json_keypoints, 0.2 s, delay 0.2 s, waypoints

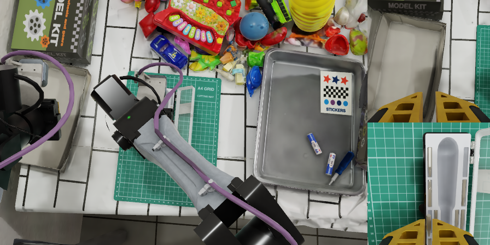R 316 72 41, 28 -2 -96, 3 -100 3, 2. L 291 259 174, 48 5 -88, 10 -100 -1, 7. Camera 143 -13 849, 21 2 -98, 10 -99 0
{"right": {"points": [282.0, 74.6, 155.7, 315.8, 82.8, 40.3, 316.5, 60.6, 41.0]}, "left": {"points": [233.5, 252.5, 278.9, 292.6, 245.1, 173.8, 289.9, 272.3, 174.0]}}

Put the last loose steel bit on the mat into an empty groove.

{"right": {"points": [283.3, 76.5, 150.0, 315.9, 82.8, 34.3, 316.6, 62.8, 35.1]}, "left": {"points": [234.7, 252.4, 279.3, 292.4, 245.1, 173.5, 289.8, 272.3, 173.7]}}
